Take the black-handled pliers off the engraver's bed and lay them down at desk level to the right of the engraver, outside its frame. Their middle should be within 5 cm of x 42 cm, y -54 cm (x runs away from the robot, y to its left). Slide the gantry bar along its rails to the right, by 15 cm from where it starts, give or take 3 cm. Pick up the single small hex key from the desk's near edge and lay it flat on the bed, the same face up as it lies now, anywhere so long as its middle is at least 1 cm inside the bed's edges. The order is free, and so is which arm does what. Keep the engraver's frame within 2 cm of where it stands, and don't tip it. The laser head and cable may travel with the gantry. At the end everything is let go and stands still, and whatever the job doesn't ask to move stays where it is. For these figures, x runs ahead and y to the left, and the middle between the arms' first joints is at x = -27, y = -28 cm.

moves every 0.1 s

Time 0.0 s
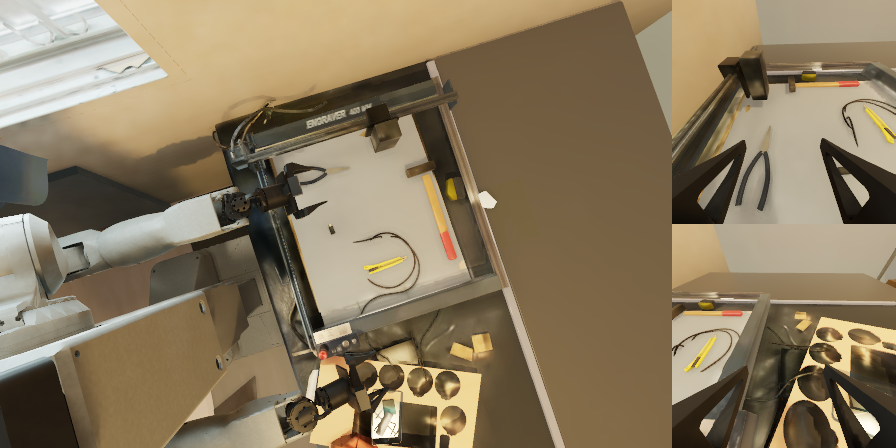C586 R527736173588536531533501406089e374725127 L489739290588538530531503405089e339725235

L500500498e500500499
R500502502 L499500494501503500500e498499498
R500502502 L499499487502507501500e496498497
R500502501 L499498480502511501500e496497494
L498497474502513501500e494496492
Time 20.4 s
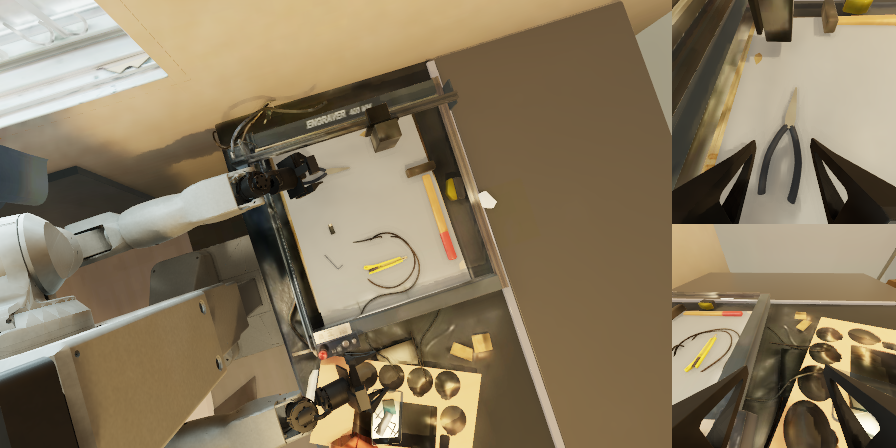C586 R527736173588536531533501406089e374725127 L485761302565570530537505407065e348729246

L500515501
L501511499e497499507
L501509499e496499508
L501504500500500500460
L500502501500500500460
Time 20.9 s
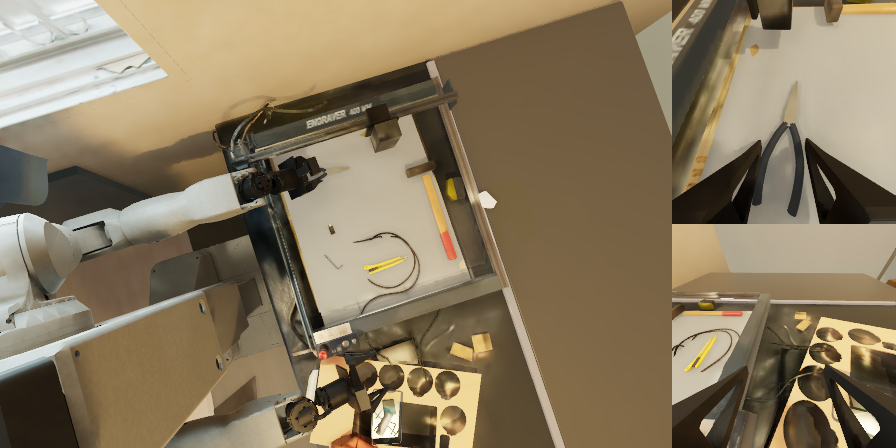C586 R527736173588536531533501406089e374725127 L485764302565570529537505407050e348729248

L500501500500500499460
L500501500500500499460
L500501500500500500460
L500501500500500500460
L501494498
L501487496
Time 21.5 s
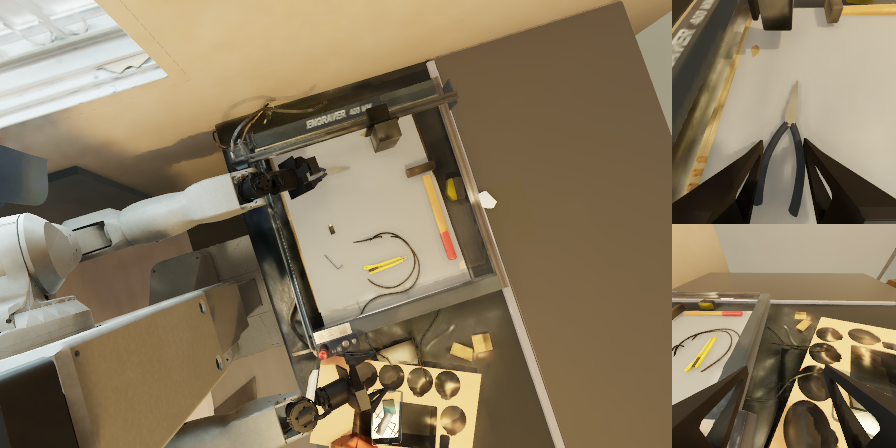C586 R527736173588536531533501406089e374725127 L485764302565570529537505407048e348729248

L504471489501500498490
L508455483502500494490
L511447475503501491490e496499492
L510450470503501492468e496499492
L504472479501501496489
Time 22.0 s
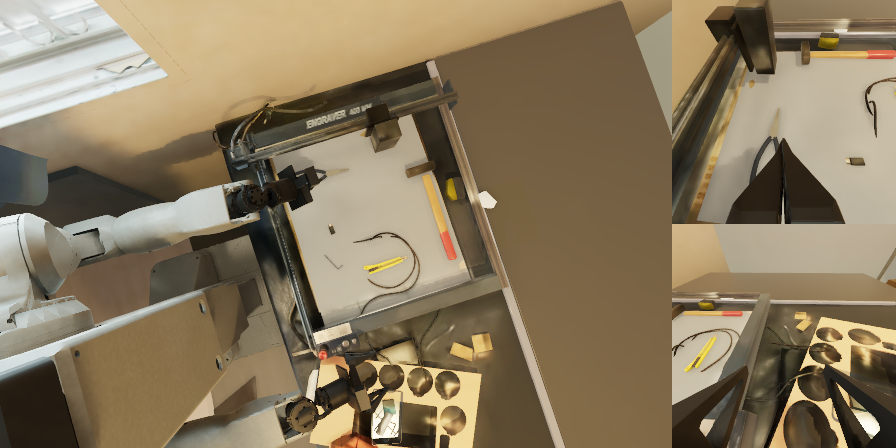C586 R527736173588536531533501406089e374725127 L489744292572562531536504407000e347729245

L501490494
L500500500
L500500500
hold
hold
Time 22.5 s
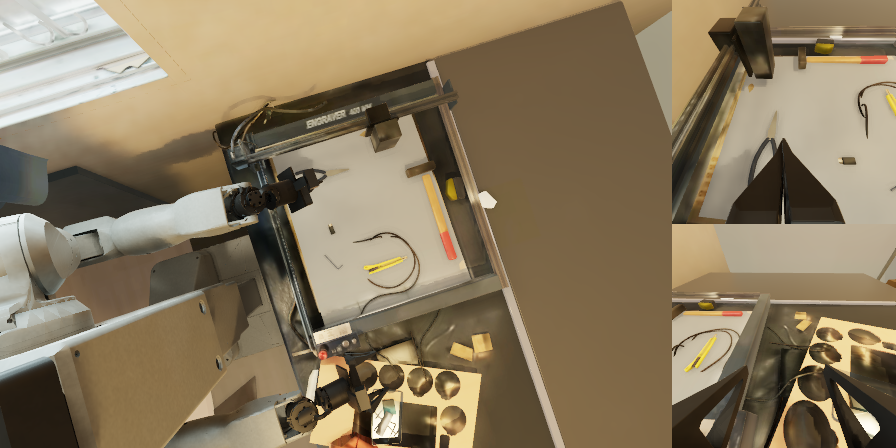C586 R527736173588536531533501406089e374725127 L489742292572562532537505407000e347729244

hold
L500501500500501500500e499500500
L499504503499503500500e500500499
L498509506499505501500e501500497
L495515512499505503500e502501496
L493518509497507504500e503501495
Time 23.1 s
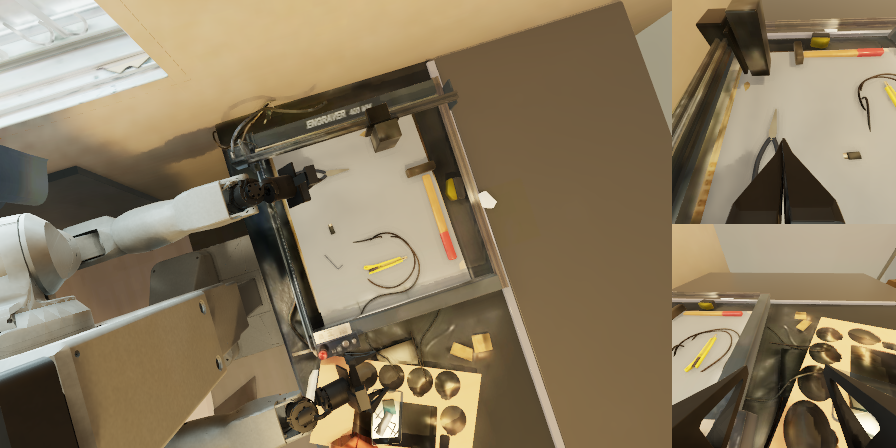C586 R527736173588536531533501406089e374725127 L488746294573564524529503404000e347729243

L491519508496507505500e503501494
L489518509497505505500e503501494
L490516506497504504500e502501495
L494511503498503502500e501500497
L497505501e501500499
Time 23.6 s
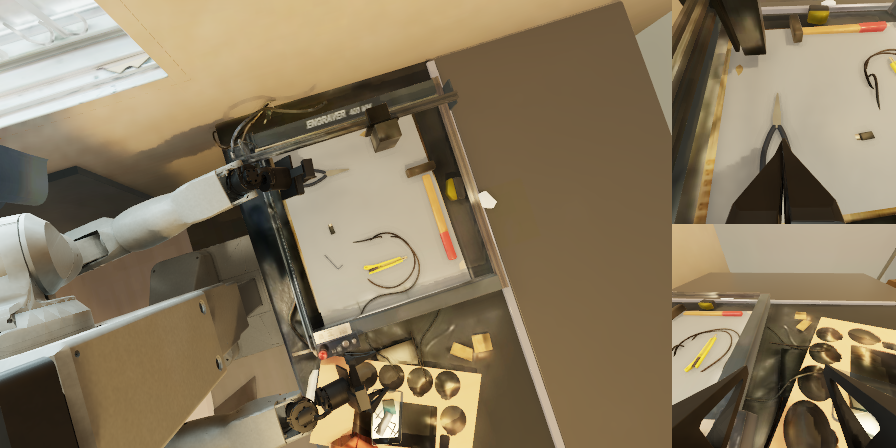C586 R527736173588536531533501406089e374725127 L484753297571569515521500402000e348729242

hold
hold
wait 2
L498503502499500502540
L497506503499499503540
L497508504500499503540
